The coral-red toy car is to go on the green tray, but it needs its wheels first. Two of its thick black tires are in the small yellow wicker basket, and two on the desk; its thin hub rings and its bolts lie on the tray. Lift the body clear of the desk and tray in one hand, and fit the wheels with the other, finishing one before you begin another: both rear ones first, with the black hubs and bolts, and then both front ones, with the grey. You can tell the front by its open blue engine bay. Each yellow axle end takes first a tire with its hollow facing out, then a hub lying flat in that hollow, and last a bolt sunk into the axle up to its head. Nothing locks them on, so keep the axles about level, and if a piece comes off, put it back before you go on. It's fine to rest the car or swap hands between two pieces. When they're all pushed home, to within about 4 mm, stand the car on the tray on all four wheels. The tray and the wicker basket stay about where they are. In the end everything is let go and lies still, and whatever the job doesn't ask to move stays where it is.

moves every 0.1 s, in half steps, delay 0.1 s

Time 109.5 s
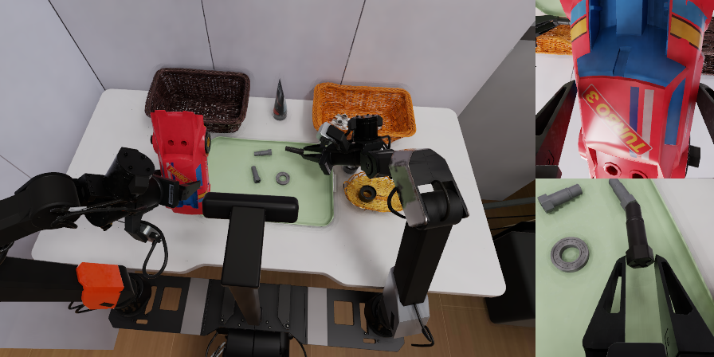C561 R523683373420547536538494592021 L454647332537567565408517535090

R437408456524484501490
R439406456526486500490
R439404454526486502490
R439406452526486502490
R439408452528486502490
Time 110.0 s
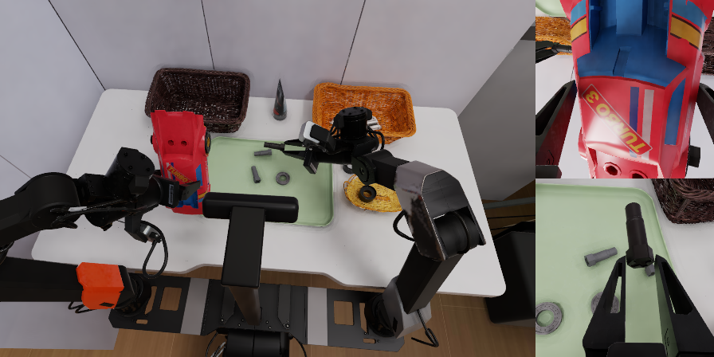C561 R507661361415539535526474593021 L454647332537567565408517535090

R441408450528486502490
R443410447526486504490
R442410445526486504490
R442414445526486504490
R445430453522488505490
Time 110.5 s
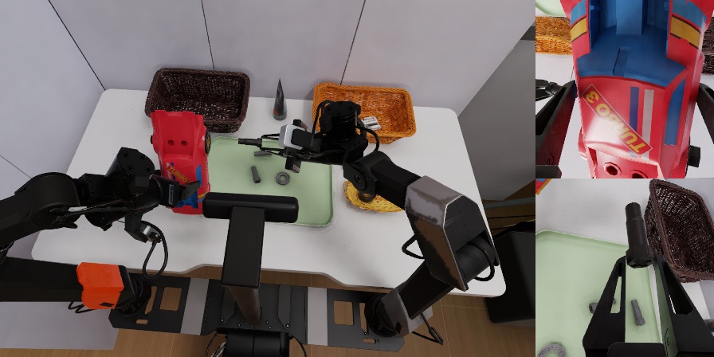C561 R493640350410529532516453587021 L454647332537567565408517535090

R448448463518490503490
R461478478508494501490
R473494490
R482504497
R484504499
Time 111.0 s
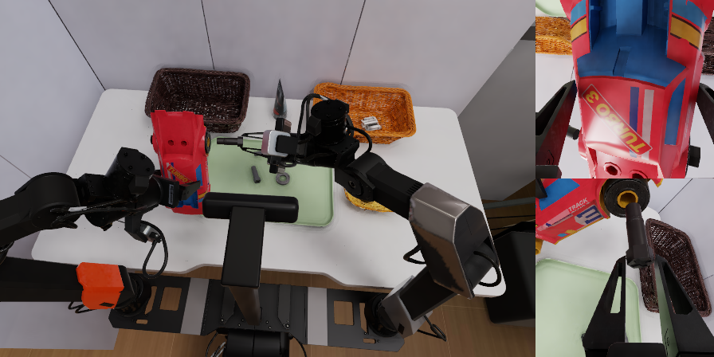C561 R486632344408525531513446583021 L454647332537567565408517535090

R488504499
R492504500
R494504500
R494504500
R494502500
R496502498
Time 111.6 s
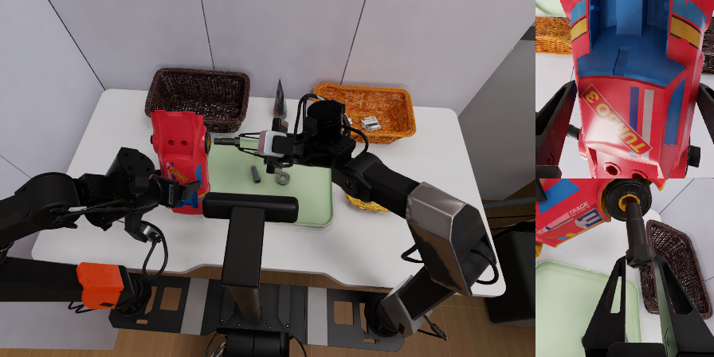C561 R485633344408525530513446583021 L454647332537567565408517535090

R496502498
R498502500
hold
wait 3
R498504498
R496506496500502500490
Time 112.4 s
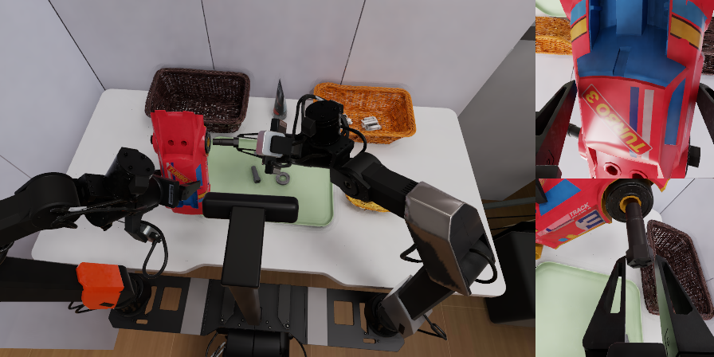C561 R484633344408525531513446583021 L454647332537567565408517535090

R492506497
R488506499
R490504501
R490506503
R494502502
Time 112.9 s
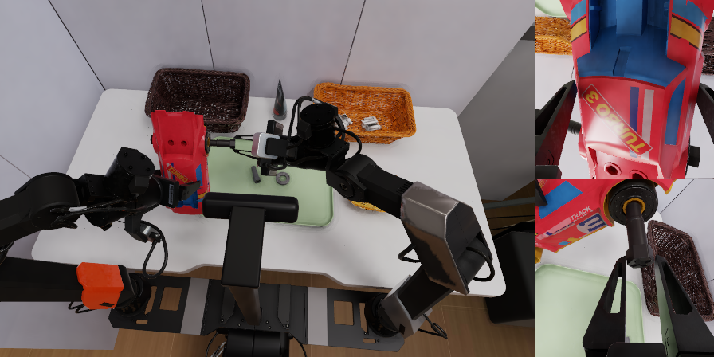C561 R482634344408525531514447583021 L454647332537567565408517536090

R494500502
R496502504
R498502506
R494502502
R492498499
